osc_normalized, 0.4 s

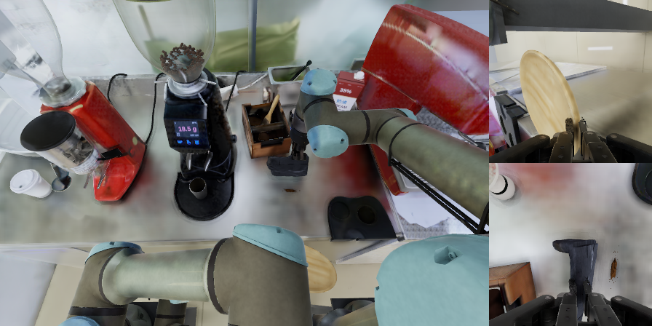R 502 -177 122, 0 0 -100, -100 0 0, 9. L 182 -81 -4, 22 -77 -60, 5 63 -78, 8. Camera 85 -5 784, 51 0 -86, -1 -100 -1

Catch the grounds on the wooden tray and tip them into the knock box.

[0.021, 0.001, -0.021, 0.000, 0.000, 0.000, 1.00, 0.063, -0.021, -0.050, -0.004, -0.021, -0.001, 0.99]
